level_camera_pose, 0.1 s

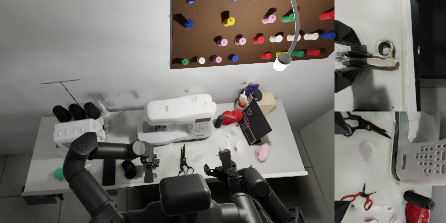R 256 1126 261, -10 83 55, 98 -1 19, 108. L -101 1279 279, 0 100 0, -100 0 -4, 42. Camera 1293, 0 89 45, 100 1 0
R564782315490583555598499519108 L475820320500600500400500496042

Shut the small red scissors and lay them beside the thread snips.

L475819320500600500400500496043
